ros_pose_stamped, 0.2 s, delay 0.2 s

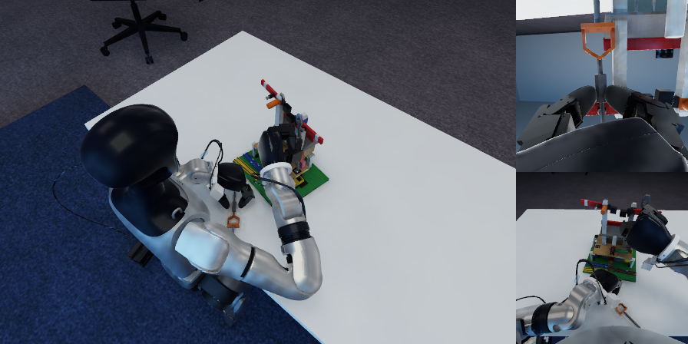R 338 -85 222, 97 -18 -19, 19 98 3, 10, tips -12 75 127, -11 92 124, -49 43 59. L 182 -7 17, -21 -21 -95, 68 -73 1, 24, tips 7 65 126, 8 97 132, 46 40 57. Camera -106 -358 794, 43 39 -81, 67 -74 0
right_pose: {position: {x: 0.3381, y: -0.0853, z: 0.2216}, orientation: {x: 0.082, y: 0.766, z: -0.047, w: 0.636}}
right_gripper: {position: 0.0095}
right_thumb: {thumb_x: -0.0116, thumb_y: 0.0752, thumb_z: 0.1266}
right_index: {index_x: -0.0109, index_y: 0.0924, index_z: 0.1235}
right_middle: {middle_x: -0.0491, middle_y: 0.0430, middle_z: 0.0594}
left_pose: {position: {x: 0.1823, y: -0.0072, z: 0.0174}, orientation: {x: 0.919, y: 0.364, z: -0.139, w: 0.059}}
left_gripper: {position: 0.0241}
left_thumb: {thumb_x: 0.0070, thumb_y: 0.0653, thumb_z: 0.1261}
left_index: {index_x: 0.0082, index_y: 0.0973, index_z: 0.1325}
left_middle: {middle_x: 0.0457, middle_y: 0.0400, middle_z: 0.0574}

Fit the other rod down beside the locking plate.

right_pose: {position: {x: 0.3371, y: -0.0852, z: 0.2207}, orientation: {x: 0.081, y: 0.767, z: -0.048, w: 0.635}}
right_gripper: {position: 0.0000}
right_thumb: {thumb_x: -0.0116, thumb_y: 0.0751, thumb_z: 0.1266}
right_index: {index_x: -0.0110, index_y: 0.0925, index_z: 0.1236}
left_pose: {position: {x: 0.1797, y: -0.0091, z: 0.0100}, orientation: {x: 0.920, y: 0.361, z: -0.139, w: 0.058}}
left_gripper: {position: 0.0303}
left_thumb: {thumb_x: 0.0068, thumb_y: 0.0660, thumb_z: 0.1259}
